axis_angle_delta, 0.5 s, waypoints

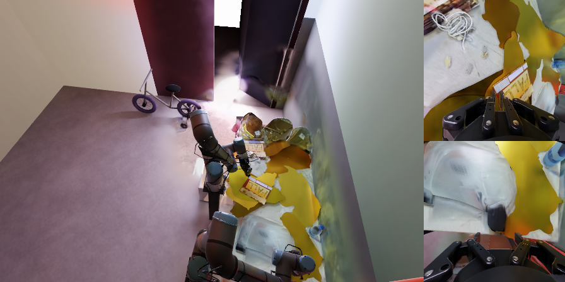R 527 -225 95, 0 0 -100, 100 6 0, 87. L 249 405 41, 35 -40 -84, 57 -63 54, 14. Camera 102 -463 1626, -9 58 -81, 99 16 0

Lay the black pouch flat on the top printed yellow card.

right position: 0.0 -0.5 0.0; rotation: -0.22 -0.04 0.97 1.9; gripper: 8.8
left position: -0.8 5.8 1.1; rotation: 0.73 0.49 -0.48 30.9; gripper: 2.0
